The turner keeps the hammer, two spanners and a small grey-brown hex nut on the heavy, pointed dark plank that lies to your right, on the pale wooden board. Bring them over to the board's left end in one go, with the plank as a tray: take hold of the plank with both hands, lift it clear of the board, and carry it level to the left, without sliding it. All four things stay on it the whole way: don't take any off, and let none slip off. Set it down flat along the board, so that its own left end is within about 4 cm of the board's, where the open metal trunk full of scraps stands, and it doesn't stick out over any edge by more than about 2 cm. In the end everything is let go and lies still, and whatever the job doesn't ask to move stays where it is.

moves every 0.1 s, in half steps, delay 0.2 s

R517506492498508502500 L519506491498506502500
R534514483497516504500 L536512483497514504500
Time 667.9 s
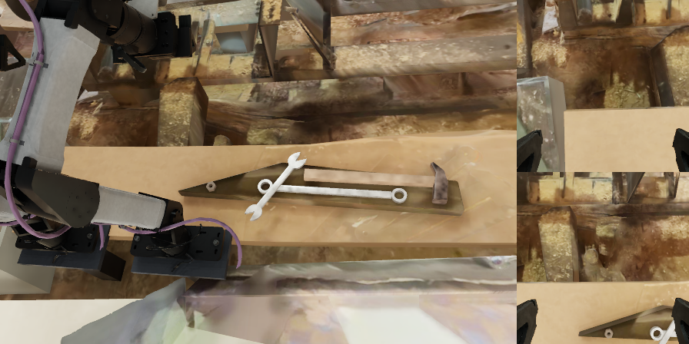C560 R423638394505588548599500490090 L331640406507589544599499487090

R574530464493532509500 L576526464493528509500
R598544451492544513500 L606532448493536511500
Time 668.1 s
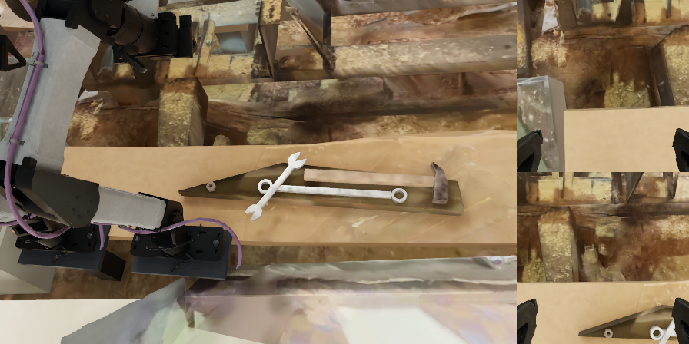C560 R425638394506588548599500488090 L333641406507590543599500485090

R615552442490552515500 L625538435492544513500
R617556442490554517500 L627540435492542515500
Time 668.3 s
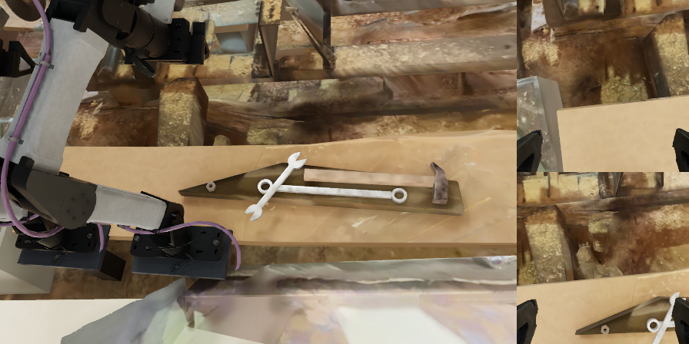C560 R432641391509589545597502477090 L340644403509591539597501475090

R620560448492554517500 L623546437492540515500
R624562449492554517500 L623550439492540517500
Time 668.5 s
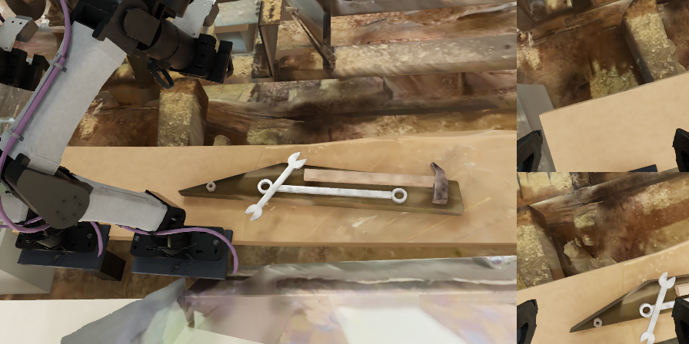C560 R442645384513591539592504460090 L352647398513593535591503459090

R625564451494556515500 L622554446492538517500
R627564453494558515500 L627558451492538517500
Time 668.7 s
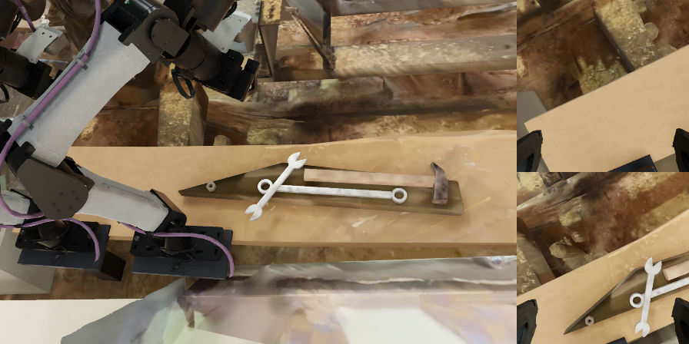C560 R452650379515593533583506445090 L364651391514594529583505445090

R629566451494560515500 L627562451492538515500
R630568449492562513500 L629564451492540513500
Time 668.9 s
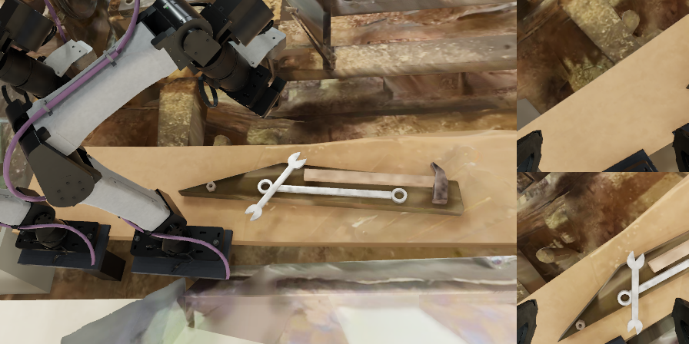C560 R460654375515595529576508436090 L372654387514596525576506436090

R636566446491564509500 L628566449492542513500
R638562448491566507500 L633564450491544511500
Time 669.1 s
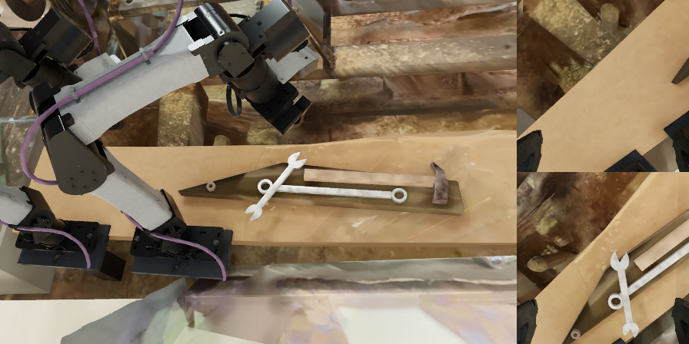C560 R472662369512597523561511422090 L385661381511598519564507423090

R638566446491568505500 L639562450493546509500
R636570444489568508500 L643560449493548507500
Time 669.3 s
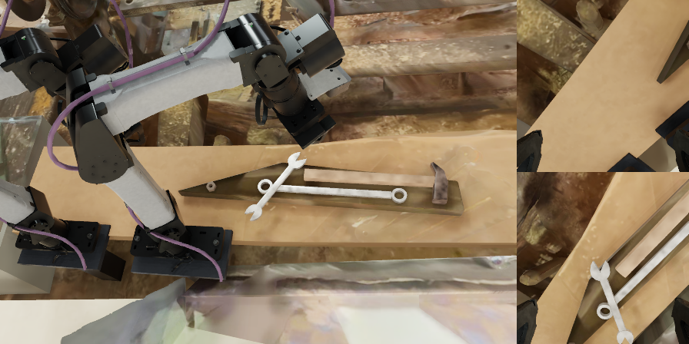C560 R482669365511598517547510413090 L395669375507599513553507415090

R628576443487568508500 L636566448491550507500
R624580443487568510500 L632570446487552508500
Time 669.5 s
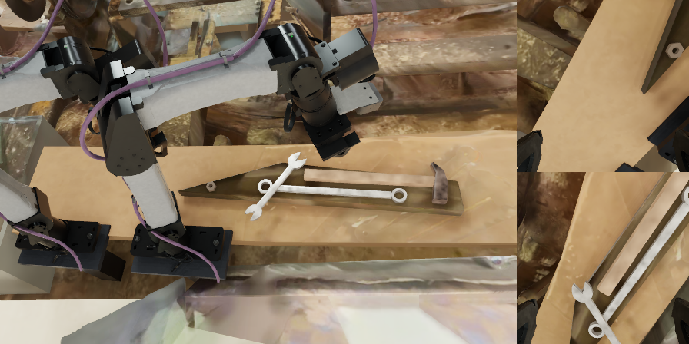C560 R490673362510598514536509407090 L403673373505599511545508411090

R606578448487564510500 L615568451487550508500
R590574452487560510500 L601564452487548508500
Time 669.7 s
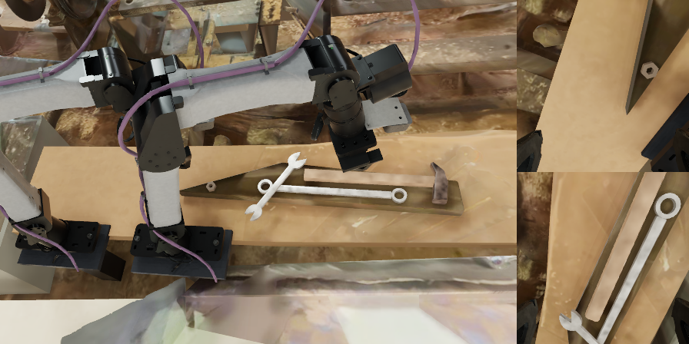C560 R502682356508599508516506401090 L417681367502600508530507405090

R560554462489548508500 L572548462491538505500
R539538471491536507500 L550532469493528505500
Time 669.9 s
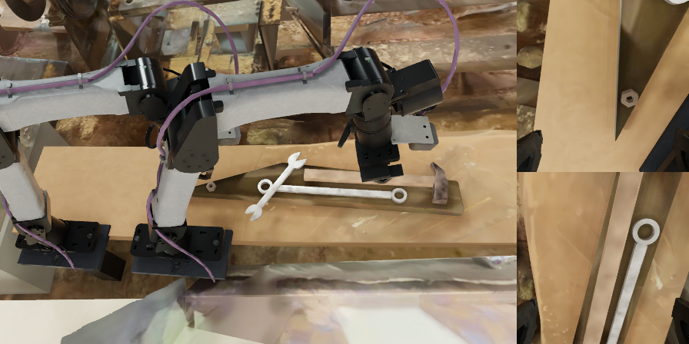C560 R512689353507600504500504400090 L426688364501600504518504402090

R516518480493524507500 L524514481494518503500
R506506485495514505500 L510502487494510503500
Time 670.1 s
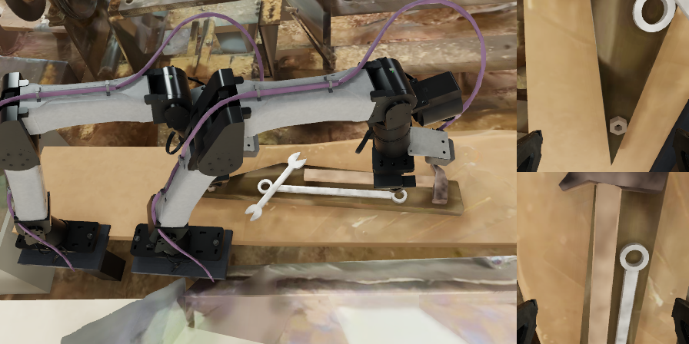C560 R517694351506600501489502401090 L433692362500600502508502400090

R498504488497508504500 L501498490496506503500
R494504489497506504500 L499498490496504503500
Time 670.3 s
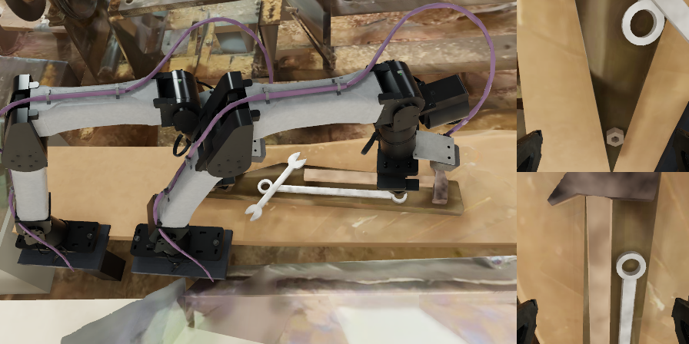C560 R519695350505600500485501401090 L435694361500600502505502400090

R496504488497506504500 L499500492496504503500
R496504488497506504500 L499500492496504503500
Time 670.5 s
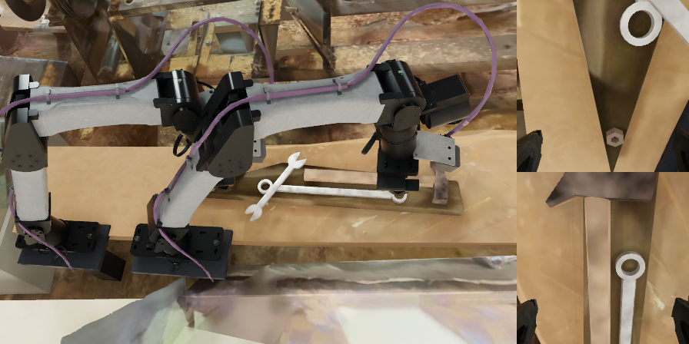C560 R519695350505600500483501401090 L435693361500600502504502400090

R499504490 L499500492
R499504494 L499500494
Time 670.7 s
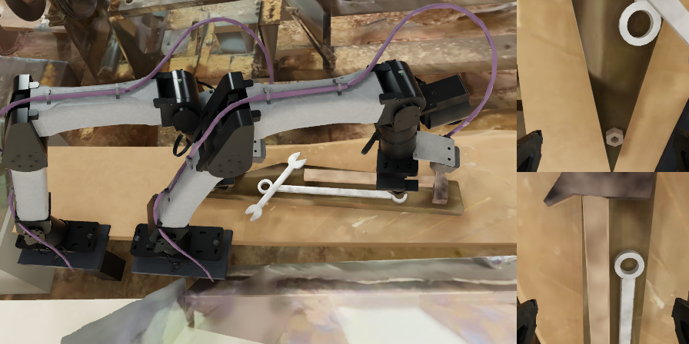C560 R519695349505600499482500402090 L435693360500600501503501400090

R498504498 L497502494
L497502496
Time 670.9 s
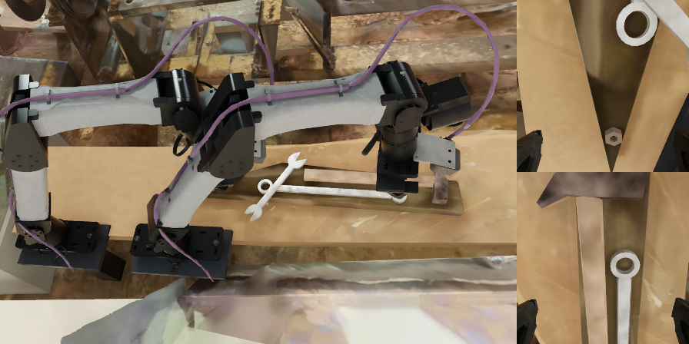C560 R519695349504600499481500402090 L435693360500600501503501400090

hold
hold
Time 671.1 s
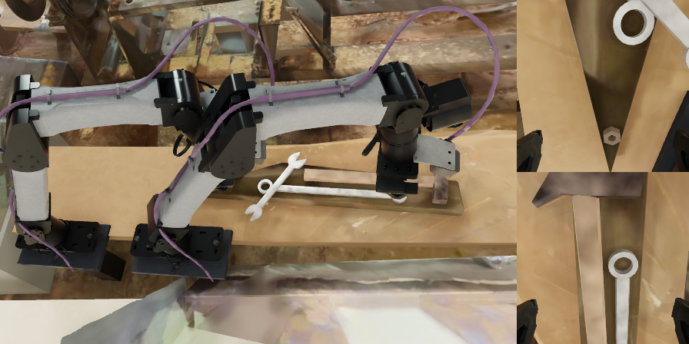C560 R519695348503600498480499402090 L435693360499600500502500400090

hold
hold
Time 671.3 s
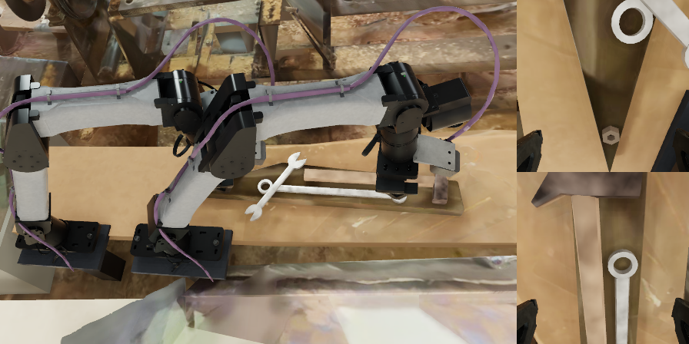C560 R519695348503600498480499402090 L435693359499600500502500400090

R499516496 L500516498
R497532492 L497532494
R497558490 L495560493
R494578489 L493580493
R503576492 L499582496
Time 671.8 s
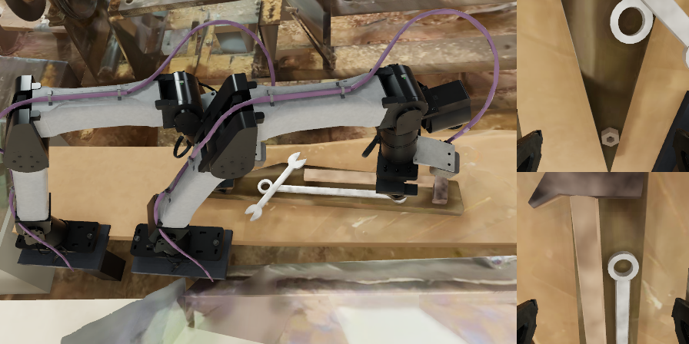C560 R518698348502600498480498402090 L434695359499600500502500400090

R509576495501500494500 L508578501
R512562498501498494500 L512560502
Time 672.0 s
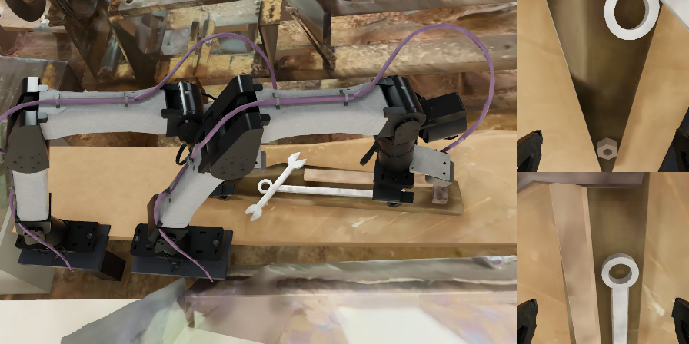C560 R516703347501600498480498402090 L433701358497600500501500400090

R510550499501498494500 L510546503
R510534503 L509532505
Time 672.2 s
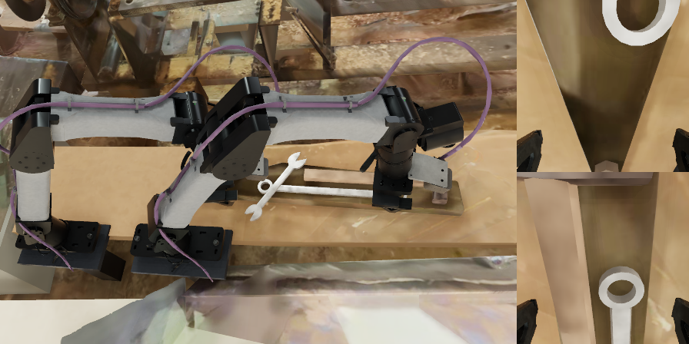C560 R517709347501600498479498402090 L433707358496600499501499400090

R507524505 L505524505
R504518503 L503518506
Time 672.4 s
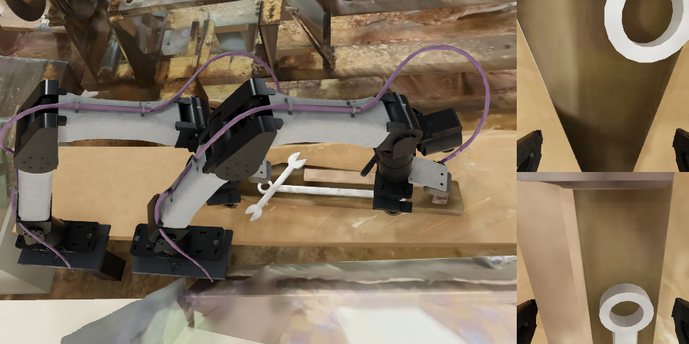C560 R517712347502600498479498402090 L434710358498600500501500400090

R498514502 L497514504
R496512501 L494512503
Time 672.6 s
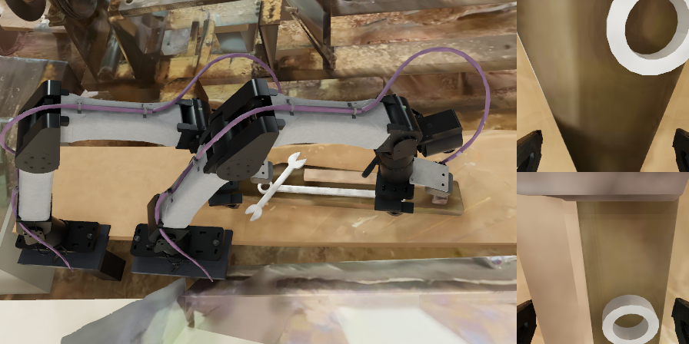C560 R518713347504600498479499402090 L435711358499600500501500400090

R494512501 L492510503
R492512501 L492510503
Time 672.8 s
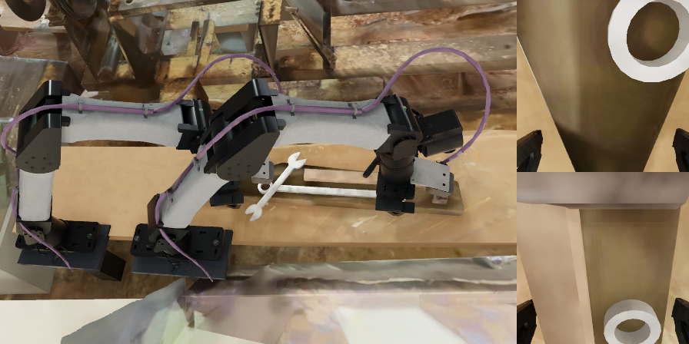C560 R519713347504600498479499402090 L435712358499600500501500400090

R492512501 L492510503
R494510501 L492508503
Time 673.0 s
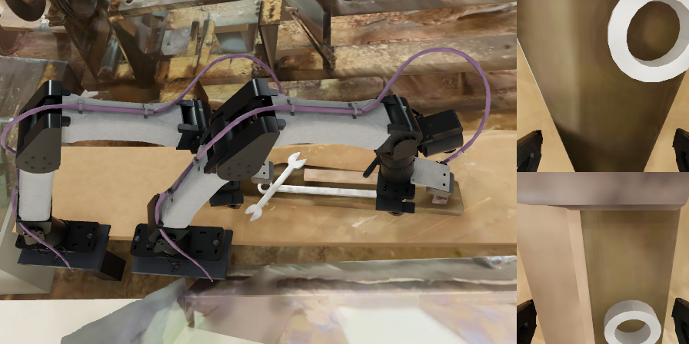C560 R519713347504600498479499402090 L435712358499600500501500400090

R498506500 L496504503
hold
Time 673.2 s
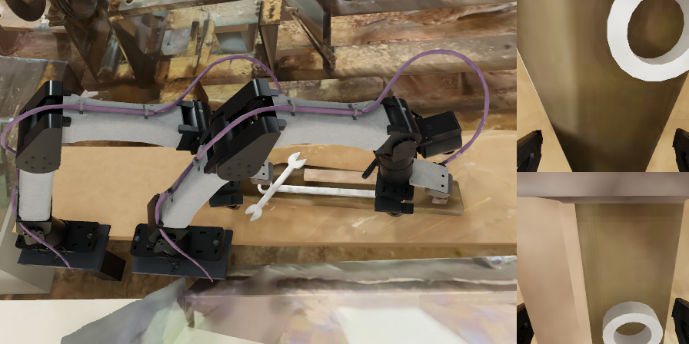C560 R518714347504600498479499402090 L434712358499600500501500400090

hold
hold
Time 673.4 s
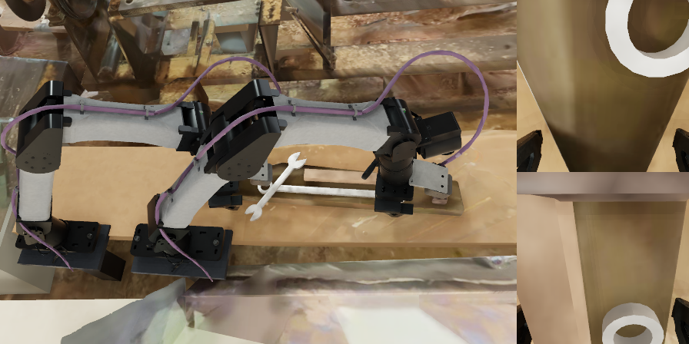C560 R518715347504600498479499402090 L434713358498600500501500400090

hold
hold
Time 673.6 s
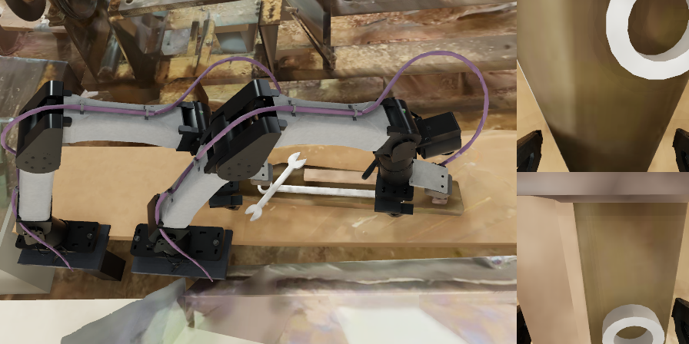C560 R518715347504600498480499402090 L434713358499600500501500400090

hold
R498500500500500500460 L498500500500500500460
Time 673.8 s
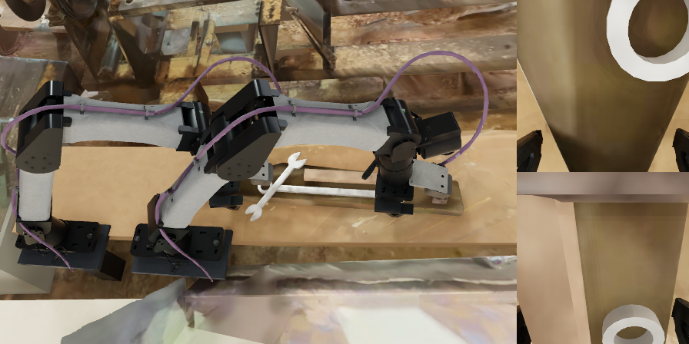C560 R518715347504600498480499402090 L434713358499600500501500400090

R498500500500500500460 L500500500500500500460
R500498500500500500460 L500500500500500500460
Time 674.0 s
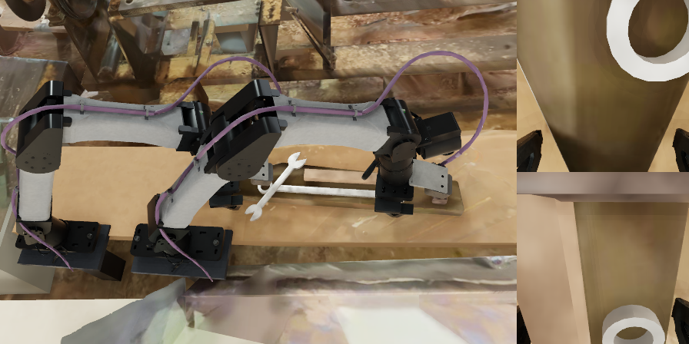C560 R518715347504600498480499402081 L434713358499600500501500400081

R500498500500500500460 L500498502500500500460
R500498500500500500460 L500498502500500500460
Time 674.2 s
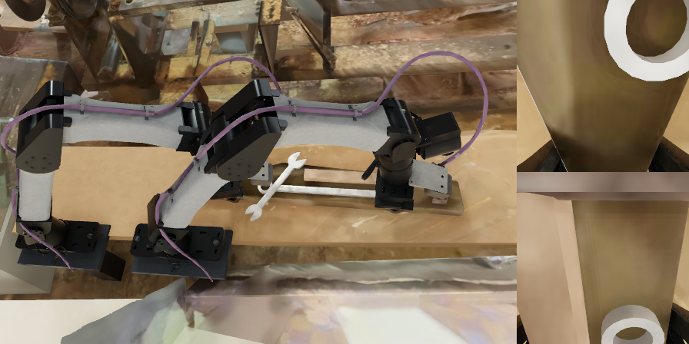C560 R518715347504600498480499402070 L434713358499600500501500400052

R500498500500500500460 L500498502500500500460
R500492500 L500492502
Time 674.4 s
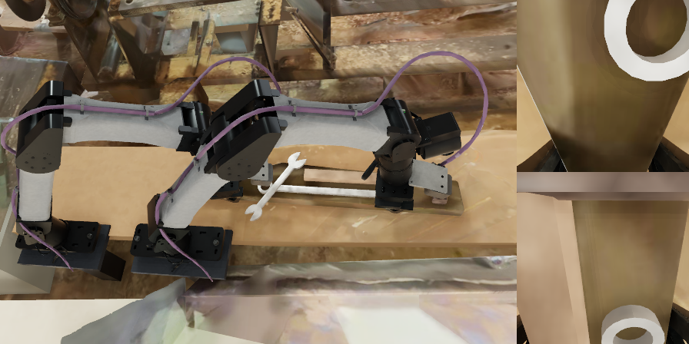C560 R518715347504600498480499402070 L434713358499600500501500400051

R500486500 L500486502
R500470502 L501470504
R501454504 L501454504
R504438512 L502438512
R504424518 L503424520
R507418523 L503422526
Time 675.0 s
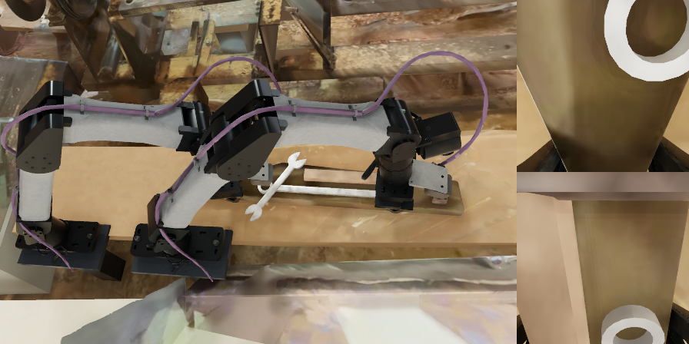C560 R518715347503600498480499402070 L434713358499600500501500400051

R510416529 L508428531
R515418524503502492490 L512440527503500494490
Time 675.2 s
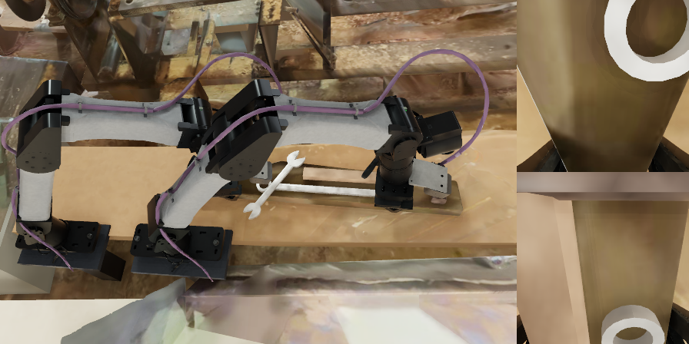C560 R517714347501600497480498402070 L433710359496600499501499400051

R518422518503502490490 L515448520505502491490
R522424511504502487490 L518454514505502489490
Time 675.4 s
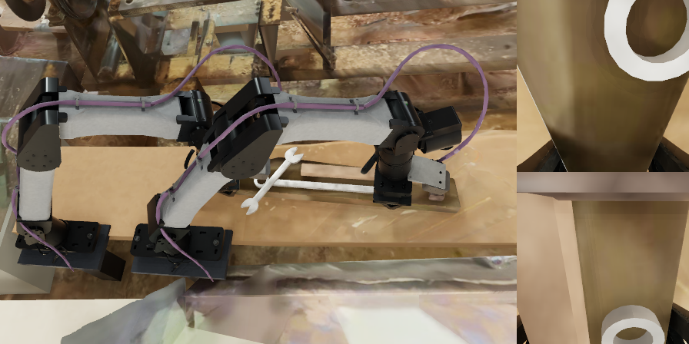C560 R516714349499600496480496402070 L433708360495600498501498400051

R523424509504502487490 L520456512505502489490
R523424507504502487490 L519456510505502489490
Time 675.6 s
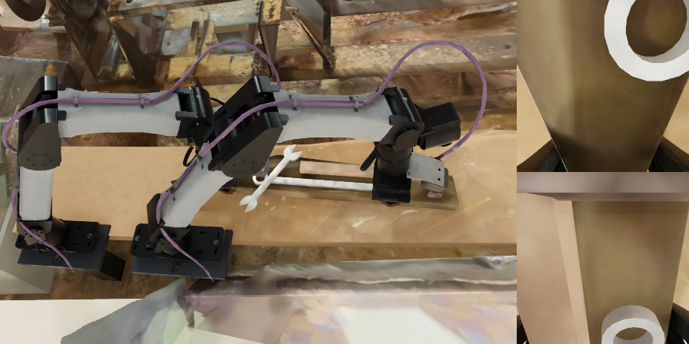C560 R516713350498600496481496402070 L432707361494600498502498400051

R523424507504502487490 L519456510505502489490
R523428507504502487490 L519462510505502489490
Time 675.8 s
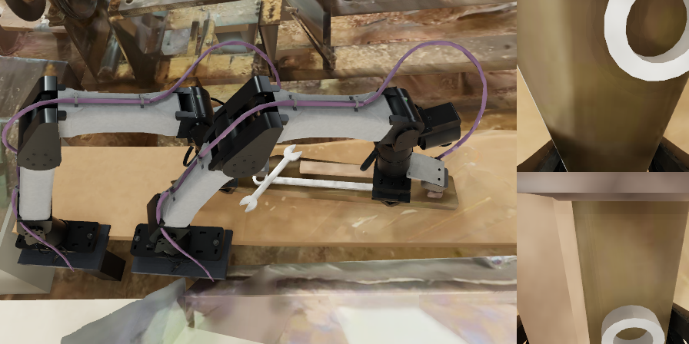C560 R516713350498600496481496402070 L432707361494600498502498400051

R519438506504502487490 L515468508503502490490
R513450504505502489490 L509474507503500492490
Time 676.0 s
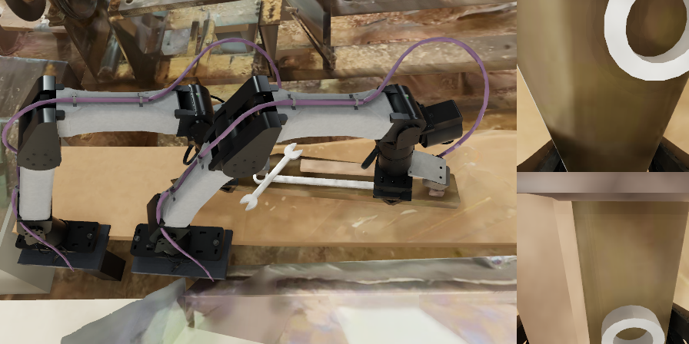C560 R517711350499600496480496402070 L433705361495600498502498400051

R508458503503502492490 L505480505503500494490
R509462505503500492490 L504480503
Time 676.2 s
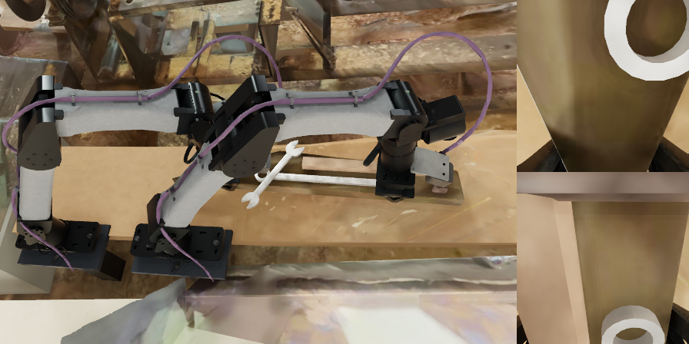C560 R518709350499600497480497402070 L434705361496600498501498400051

R509470505503500492490 L504486501
R508482503503500494490 L504494501
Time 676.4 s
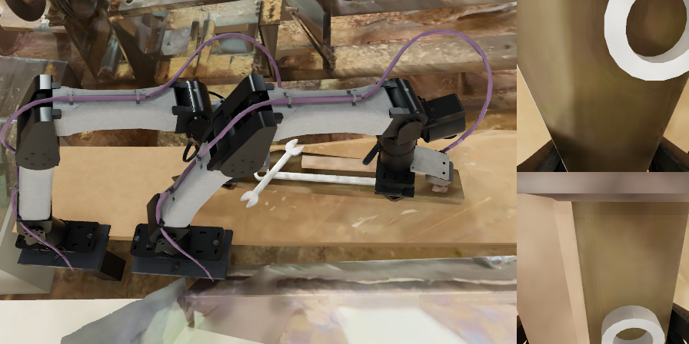C560 R518708350500600497480497402070 L434704362496600498501498400051

R508494501
R506504501 L502508500
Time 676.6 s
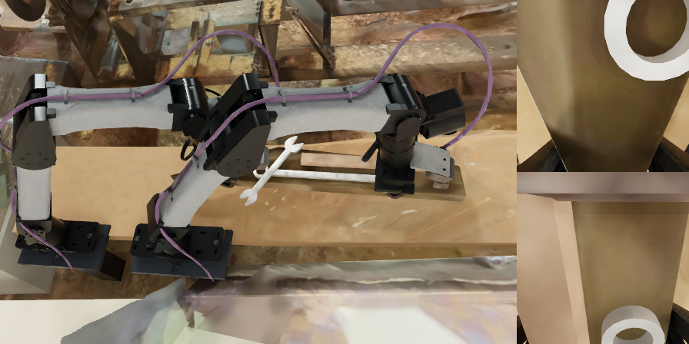C560 R518704350502600498480498402070 L434701362498600499501499400051

R506508503 L502508498
R506508501 L502508498
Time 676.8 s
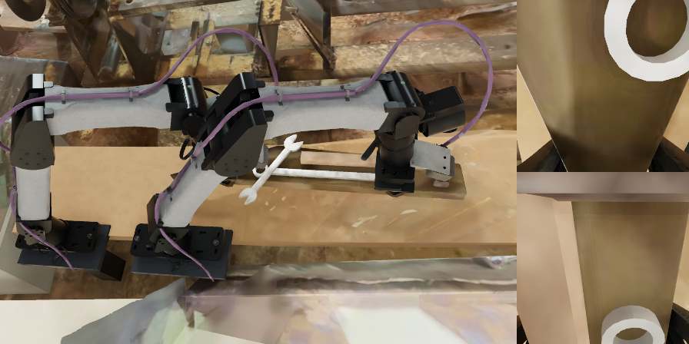C560 R518703350502600498480498402070 L434701362498600499501499400051

R495506505 L490508501
R481506509 L476508505
R448506519 L445504511
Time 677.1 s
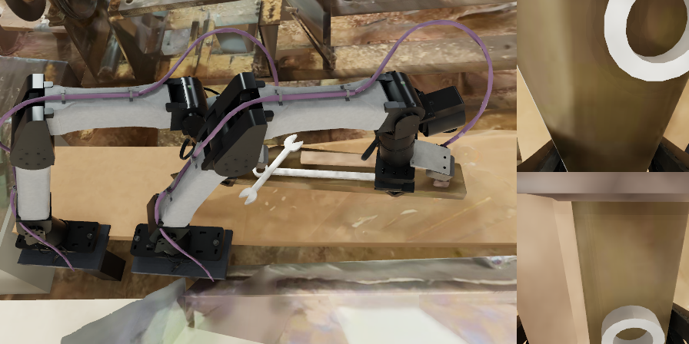C560 R518703351503600498480499402070 L434701362499600500501500400051

R419502529498498500490 L416496521498498502490
R388498539 L385490529
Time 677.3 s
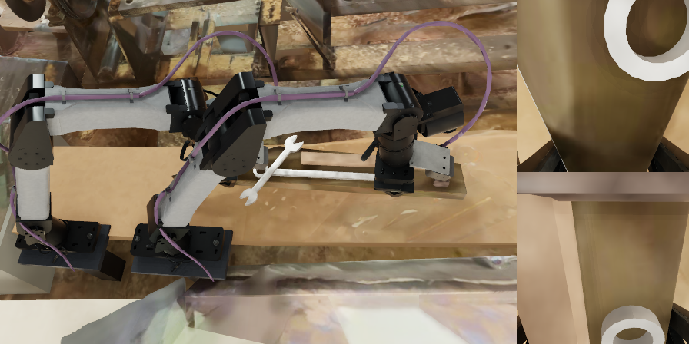C560 R518704351504600499480499402070 L434702362500600500501500400051

R374496543 L371490533496498503490
R369498535498498498490 L367494530
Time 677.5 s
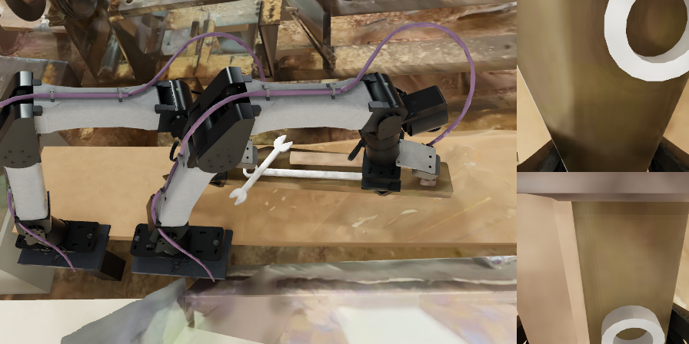C560 R510704353503600498480499402070 L426702364499600500502500400051

R369506529 L366500526
R368512523 L366504522
